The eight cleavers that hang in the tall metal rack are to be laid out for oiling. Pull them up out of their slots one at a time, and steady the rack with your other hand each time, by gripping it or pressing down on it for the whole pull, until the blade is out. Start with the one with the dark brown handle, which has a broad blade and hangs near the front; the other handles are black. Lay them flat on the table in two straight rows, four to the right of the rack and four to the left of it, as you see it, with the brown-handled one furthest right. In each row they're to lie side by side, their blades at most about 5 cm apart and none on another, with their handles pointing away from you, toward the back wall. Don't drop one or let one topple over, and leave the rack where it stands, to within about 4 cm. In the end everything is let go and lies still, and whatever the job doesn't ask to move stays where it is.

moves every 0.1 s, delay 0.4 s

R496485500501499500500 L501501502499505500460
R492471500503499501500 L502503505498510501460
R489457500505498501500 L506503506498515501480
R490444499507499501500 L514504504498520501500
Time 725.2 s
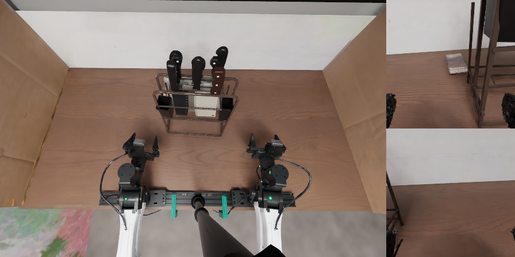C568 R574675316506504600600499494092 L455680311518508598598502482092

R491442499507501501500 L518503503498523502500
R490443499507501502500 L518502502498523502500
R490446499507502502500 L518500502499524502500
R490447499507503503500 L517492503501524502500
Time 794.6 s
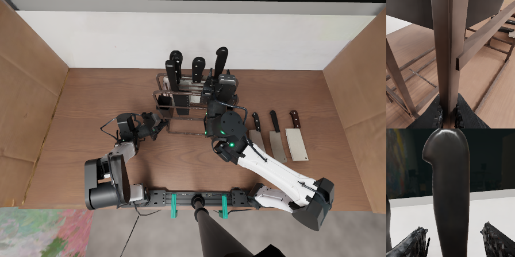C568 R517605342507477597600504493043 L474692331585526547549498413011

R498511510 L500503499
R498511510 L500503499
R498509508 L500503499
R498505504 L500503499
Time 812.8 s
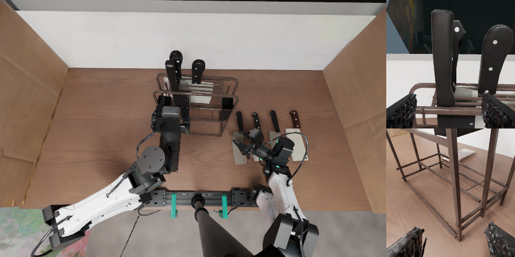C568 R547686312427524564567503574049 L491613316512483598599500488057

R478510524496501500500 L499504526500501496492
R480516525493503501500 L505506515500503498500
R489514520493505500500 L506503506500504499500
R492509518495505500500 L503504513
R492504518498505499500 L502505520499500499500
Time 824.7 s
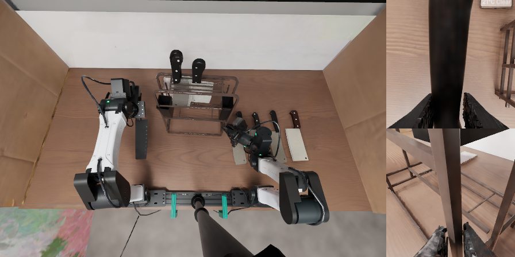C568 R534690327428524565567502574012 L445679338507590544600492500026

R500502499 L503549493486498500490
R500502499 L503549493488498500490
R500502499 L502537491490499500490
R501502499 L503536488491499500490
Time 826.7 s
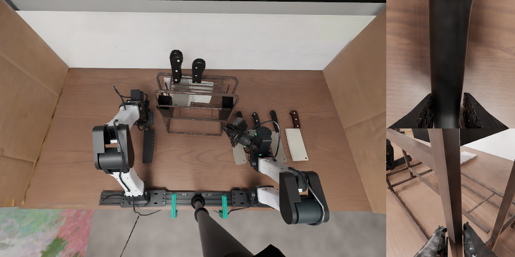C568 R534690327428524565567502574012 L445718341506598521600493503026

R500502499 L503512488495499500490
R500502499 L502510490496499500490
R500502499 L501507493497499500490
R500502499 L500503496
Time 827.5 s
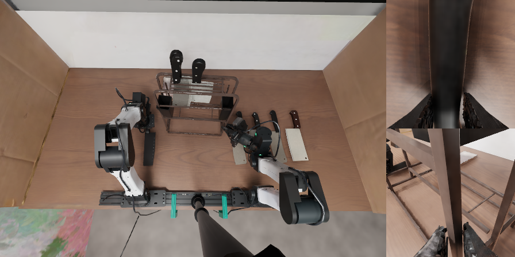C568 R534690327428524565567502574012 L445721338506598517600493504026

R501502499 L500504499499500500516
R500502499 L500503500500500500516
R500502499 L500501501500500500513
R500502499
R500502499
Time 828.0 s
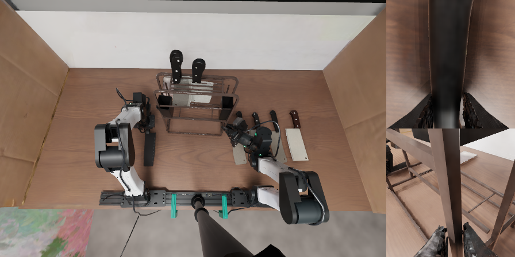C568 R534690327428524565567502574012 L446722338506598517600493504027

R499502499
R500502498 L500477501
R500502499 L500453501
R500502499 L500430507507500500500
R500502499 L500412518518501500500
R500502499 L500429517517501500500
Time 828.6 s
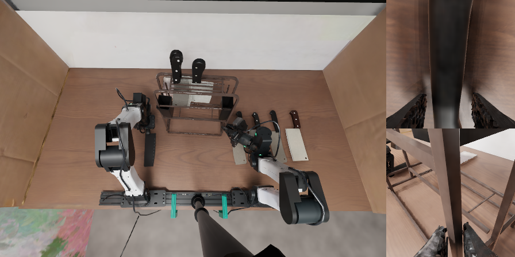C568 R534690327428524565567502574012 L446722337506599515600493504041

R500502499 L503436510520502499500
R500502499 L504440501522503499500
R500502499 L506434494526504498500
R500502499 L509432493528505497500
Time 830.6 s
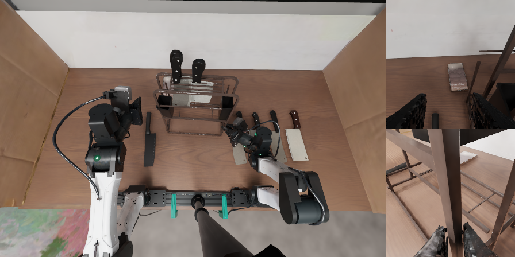C568 R534690327428524565567502574012 L453636329518531593598495483041

R500502499 L526480494513494500500
R500502499 L522486497511490501500
R500502499 L522490500509488502500
R500502499 L520497503507488504500
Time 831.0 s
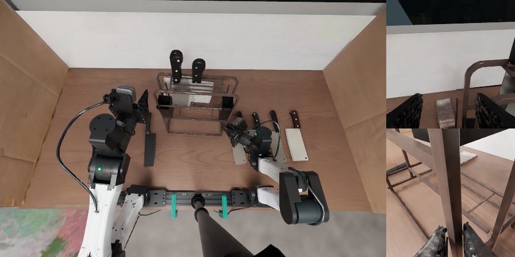C568 R534690327428524565567502574012 L465620327526505596596500474047

R500502499 L508501503504488504500
R500502499 L504501502503489504500
R500502499 L505498500503491504500
R500502499 L509499500503493504500
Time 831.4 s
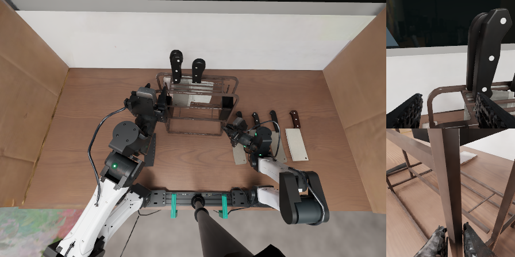C568 R534690327428524565567502574012 L479614326527491596596501473048

R500502499 L508500500503494504500
R500502499 L505500500502495503500
R500502499 L503500500501496504500
R500502499 L503499499502496503500
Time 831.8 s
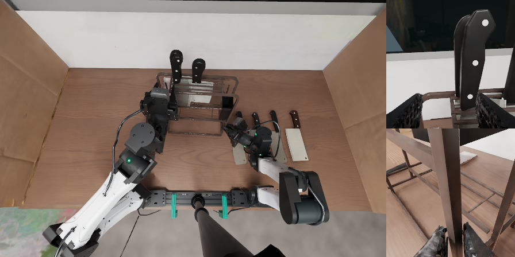C568 R534690327428524565567502574012 L485614328519487597598504481047

R500502499 L504497499502497502500
R500502499 L505498499502498503500
R500502499 L504499499502498503500
R500502499 L501497498502498502500
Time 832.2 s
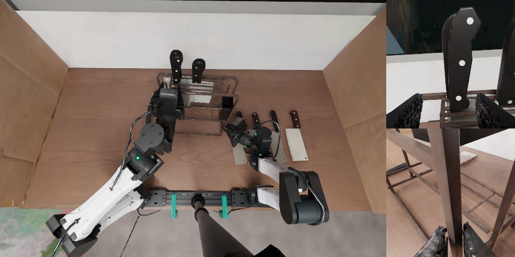C568 R534690327428524565567502574012 L488614328516486598599505484047

R501502499 L499499498
R501502499 L498499499
R500502499 L498499499
R499502498 L499499499
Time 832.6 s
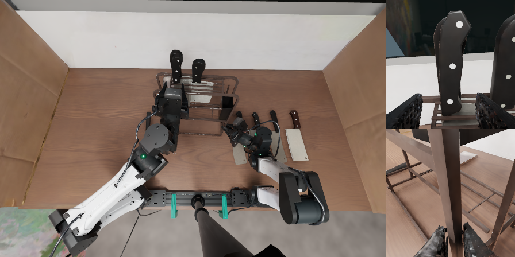C568 R534690327428524565567502574012 L491614329515484598599506486048

R500502499 L499498498
R500502499 L499499498
R500502499 L499499499
R500502499 L498499499
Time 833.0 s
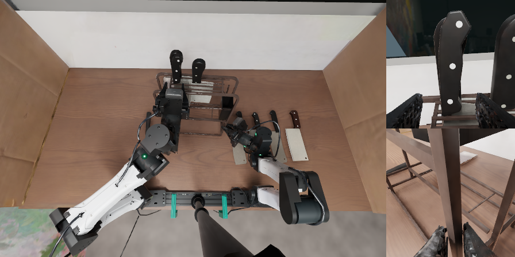C568 R534690327428524565567502574012 L491614329514484598599506487048

R500502499 L498498499
R500502499 L498498499
R500502499 L498498499
R501502499 L498498499
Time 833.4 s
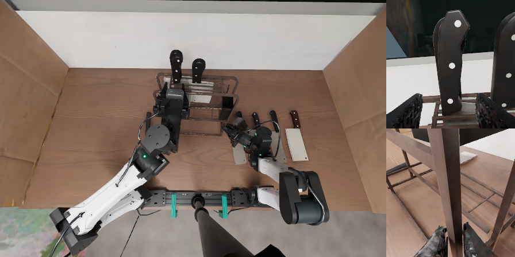C568 R534690327428524565567502574012 L491614329514484598599508487048

R501502499 L499498499
R500502499
R499502498
R500502498
R500502499 L503499512495500500500
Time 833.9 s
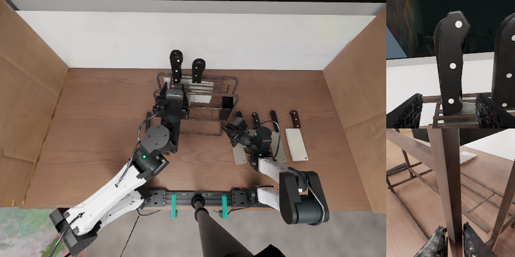C568 R534690327428524565567502574012 L491614328514484598599508487048

R500502499 L506499524491500500500
R500502499 L506494530493500498500
R500502499 L506490529498501495500
R500502499 L504491521500502496500
R500502499 L504492516500502497500
R500502499 L504490512501502497500
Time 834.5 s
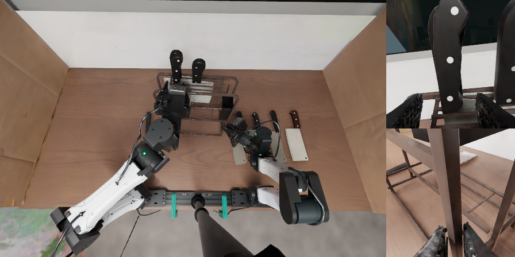C568 R534690327428524565567502574012 L491616332513492599599511488048

R500502499 L503489510501501497500
R500502499 L503490508501500497494
R500502499 L502490506501500497494
R500502499 L501491505501500497500
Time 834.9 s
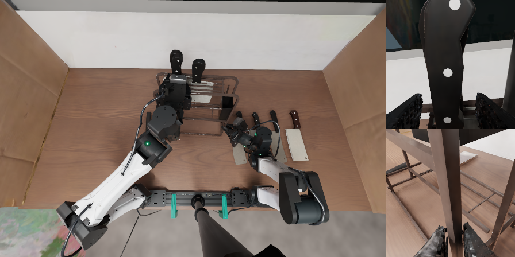C568 R534690327428524565567502574012 L492616338514494599599510487048

R500502499 L500490504501500497500
R500502499 L500490504501500497500
R500502499 L500491504501500497500
R500502499 L500494503
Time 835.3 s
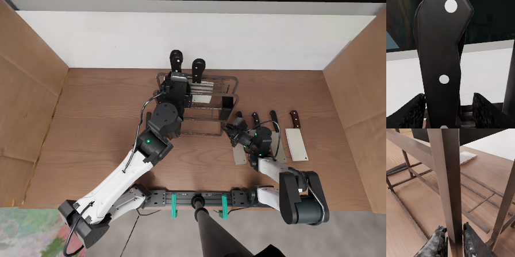C568 R534690327428524565567502574012 L492616340514494599599510486042

R500502499 L501498502
R499502498
R499502498
R500502499
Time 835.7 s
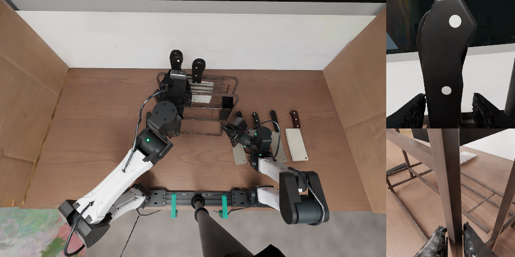C568 R534690327428524565567502574012 L492614340514492599599508486042

R500502499
R500502499
R500502499
R500502499
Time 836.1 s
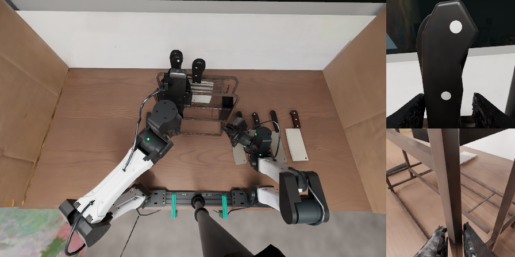C568 R534690327428524565567502574012 L493614341514492599599507486042

R500502499
R500502499 L500500500500500500460
R500502499 L500500500500500500460
R500502499 L500500500500500500468
R500502499 L500500500500500500468
R500502499 L500500500500500500468
R500502499 L500497496505501500490
R500502499 L500493491510503500490
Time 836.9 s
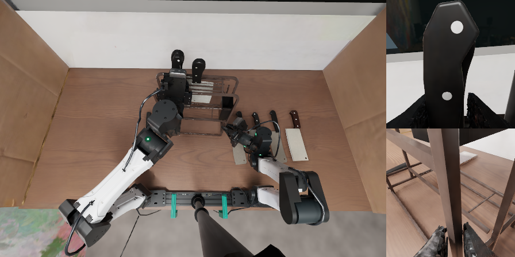C568 R534690327428524565567502574012 L493614341514492599599507486033

R500502499 L501487489512503500490
R500502499 L500481488511502500490
R501502499 L500465485512502500490
R501502499 L499453483513501499490
R500502499 L500436481511501499490
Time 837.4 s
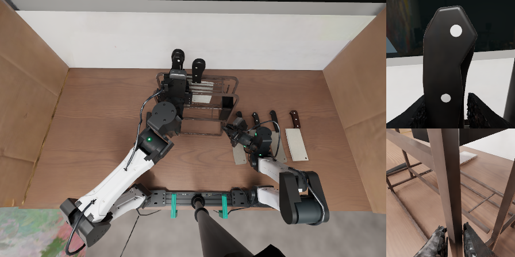C568 R534690327428524565567502574012 L493613341515487598599507486033

R499502498 L501419479510501498490
R500502499 L501414480508501497490
R500502499 L500415481507501497490
R500502499 L500419482506500497490
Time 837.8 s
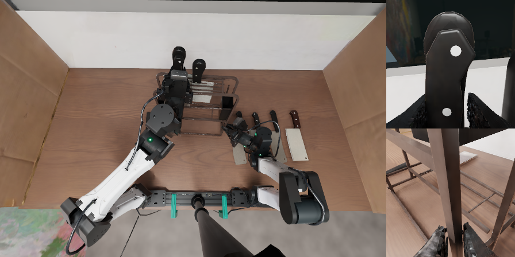C568 R534690327428524565567502574012 L494608340516481597598510485033

R500502499 L500424484505499498490
R500502499 L500449488504499498490
R500502499 L497473491503499498490
R499502499 L497491494
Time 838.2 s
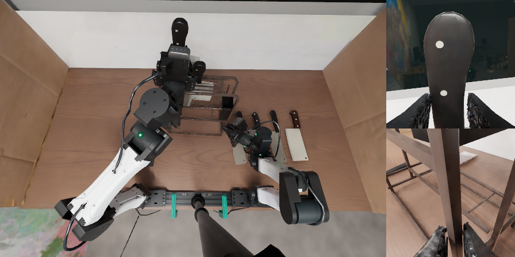C568 R534690327428524565567502574012 L496583336518477596598510484033

R499502499 L498495495
R500502499 L498493494
R500502499 L498492493
R500502499 L497492494
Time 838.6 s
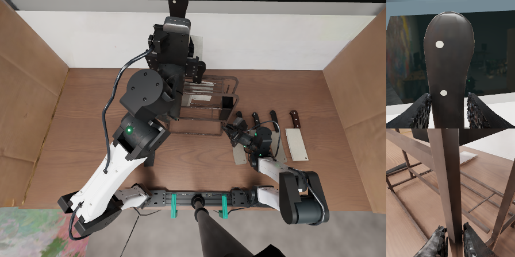C568 R534690327428524565567502574012 L496569334517475595598509484033

R500502499 L497494495
R500502499 L497495496
R500502499 L497496497
R500502499 L497496497
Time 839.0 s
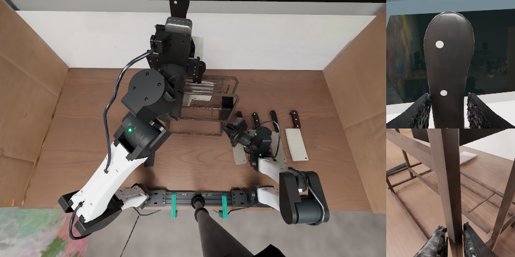C568 R534690327428524565567502574012 L497569334517475595598509485033

R499502499 L497496497
R499502498 L497496497
R500502499 L498497497
R500502499 L498497497
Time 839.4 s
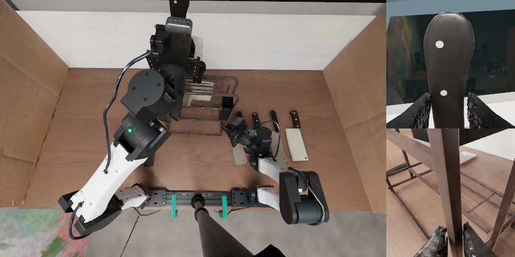C568 R534690327428524565567502574012 L497569334517475595598510485033

R500502499 L498497498
R500502499 L498498498
R500502499 L498499498
R499502499 L499499499
R499502498
R499502499 L501501501
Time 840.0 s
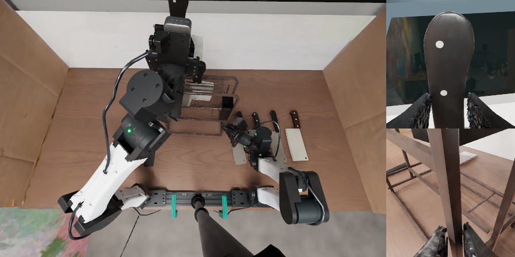C568 R534690327428524565567502574012 L496568333517474595598509485033

R500502499 L502502502
R500502499 L502502501
R500502499 L502502501
R500502499 L502502501
